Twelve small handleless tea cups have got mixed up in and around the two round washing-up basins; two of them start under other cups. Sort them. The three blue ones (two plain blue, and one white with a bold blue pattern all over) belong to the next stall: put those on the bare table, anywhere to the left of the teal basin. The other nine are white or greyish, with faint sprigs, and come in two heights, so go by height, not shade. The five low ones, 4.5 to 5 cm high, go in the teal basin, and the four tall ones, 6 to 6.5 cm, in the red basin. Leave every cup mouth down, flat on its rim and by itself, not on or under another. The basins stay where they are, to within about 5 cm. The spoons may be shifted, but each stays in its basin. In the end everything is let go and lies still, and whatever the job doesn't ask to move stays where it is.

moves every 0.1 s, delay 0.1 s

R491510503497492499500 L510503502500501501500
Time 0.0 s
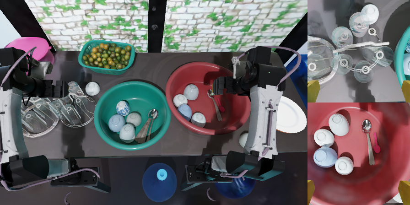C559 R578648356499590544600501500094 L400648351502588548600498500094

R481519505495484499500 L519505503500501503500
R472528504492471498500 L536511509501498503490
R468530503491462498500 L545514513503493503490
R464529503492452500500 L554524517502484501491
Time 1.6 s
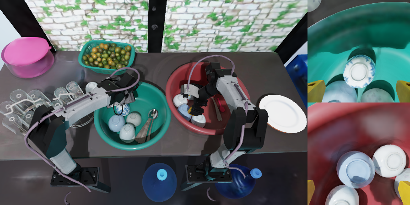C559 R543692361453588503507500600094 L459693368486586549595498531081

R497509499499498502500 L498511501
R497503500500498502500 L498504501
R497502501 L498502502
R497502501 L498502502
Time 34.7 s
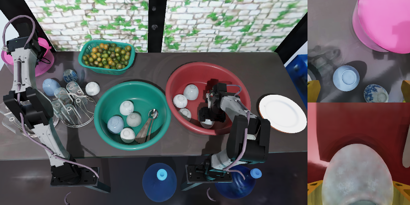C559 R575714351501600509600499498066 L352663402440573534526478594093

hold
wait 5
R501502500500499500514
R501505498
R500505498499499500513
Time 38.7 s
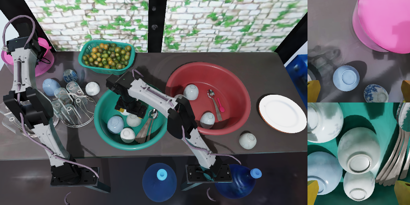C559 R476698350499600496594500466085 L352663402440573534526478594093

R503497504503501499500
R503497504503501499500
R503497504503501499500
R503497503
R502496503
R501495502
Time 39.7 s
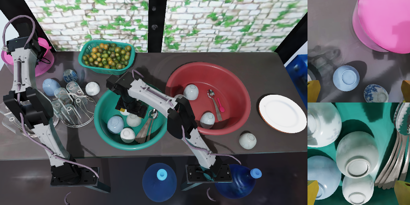C559 R477698351501600498594499465085 L352663402440573534526478594093

R500496500
R499497500
hold
hold
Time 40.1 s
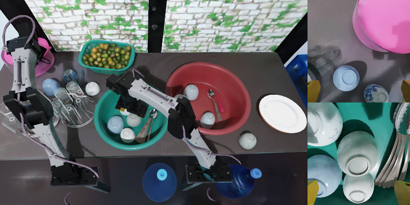C559 R477697351500600499594499465085 L352663402440573534526478594093

hold
R501507501500499500500
R502514503500497501500
R504528503499496500500
R507537503499496498500
R508541501498496497500
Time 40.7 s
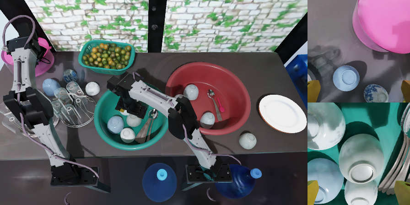C559 R476704352498600500594502466085 L352663402440572534526478594093

R509541500497497496500
R505528499498498497500
R501519498499499499500
R501514498
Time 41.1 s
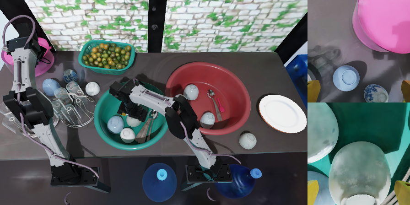C559 R476711352498600500594502467085 L352663402440572534526478594093

R503512497
R503509498
R502509498
R502509498
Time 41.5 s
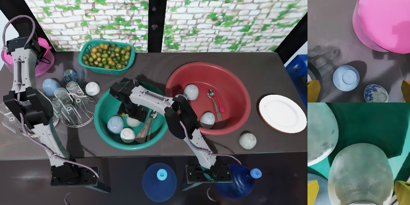C559 R476712352498600500594502467085 L352663402440572534526478594093

R502508498
R501506498
R501505499
R501505499
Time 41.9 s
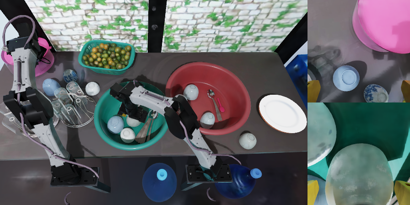C559 R477713351499600500594501467085 L352663402440572534526478594093

R501505499
R500504499
R500504499
R500503499
R500503500
R500502500
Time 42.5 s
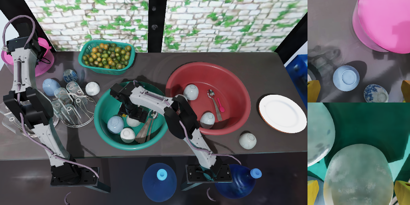C559 R477714351500600499595500468085 L352663402440572534526478594093

hold
hold
hold
hold
R499499500500500500461
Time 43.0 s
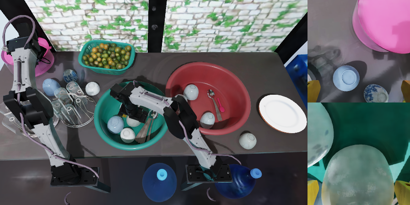C559 R477714351500600499595500468085 L352663402440572534526478594093

R499499500500500500461
R499499500500500500475
R499499501500500500475
R499499501500500500475
R498499501
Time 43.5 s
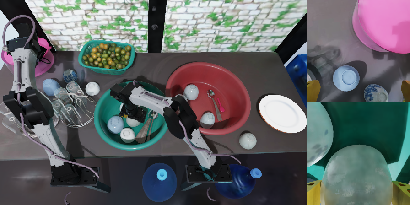C559 R477714351500600499595500468072 L352663402440572534526478594093

R498499501
R497480502502500503490
R495461504503500505490
R501442507503502505490
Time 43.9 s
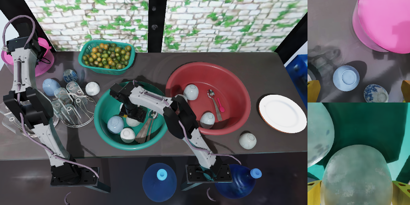C559 R477712351501600498595499468072 L352663402440572534526478594093

R507430510504503506490
R521422512505501507490
R532414515507499509490
R546415515508496510490
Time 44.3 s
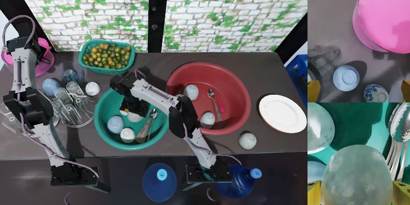C559 R483695353502600497594497467072 L352663402440572534526478594093

R554421513509494510490
R564434512510490508490
R571447511509486504490
R576462512508482501490
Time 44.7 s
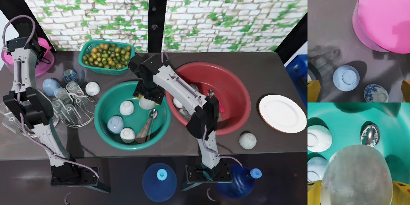C559 R502673359493599507595509472072 L352663402440572534526478594093

R579472513507479498490
R581486513504478495490
R580496513502477494490
R576516514496478493490
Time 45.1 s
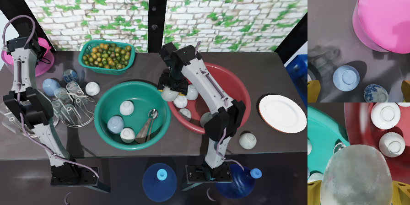C559 R528669365495599509599506486072 L352663402440572534526478594093

R573529516492480493490
R568538516492484495490
R565546515493488497490
R560553510494495498490
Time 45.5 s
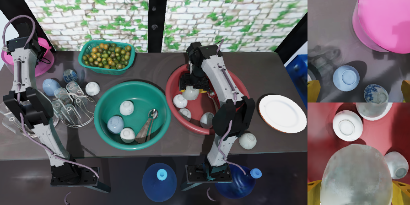C559 R553681372500600501600501497072 L352663402440572534526478594093

R557556508496501499490
R547557504497505500490
R540559501497507500490
R524551496497505500490
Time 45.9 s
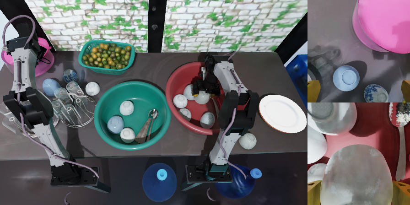C559 R570700377500600500600500490072 L352663402440572534526478594093

R511544492497502500490
R501530493
R497520495500500500490
R497511496
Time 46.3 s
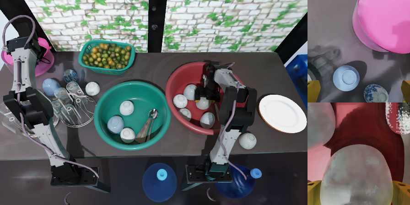C559 R573712377500600499599500489072 L352663402440572534526478594093

R498505494
R500502494
R500501494
R500501494
R500501494
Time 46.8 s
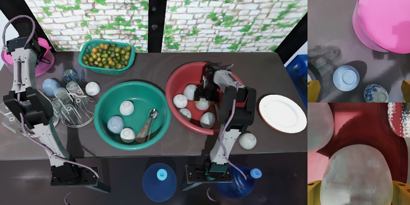C559 R573714376500600499599500489072 L352663402440572534526478594093

R500499496
R500497499
R500496500
R500496501
